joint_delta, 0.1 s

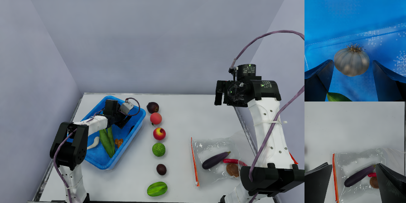R joints -2 97 119 -71 1 2, 391 -321 327, 65 -5 -76, -8 -100 -1, 72. L joints -11 116 72 -2 7 32, 496 214 39, 66 -24 -71, -60 -75 -30, 67. Camera -81 -7 864, 66 2 -75, 2 -100 -1

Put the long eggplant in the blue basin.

R500500500500500500501 L502419493433508502501
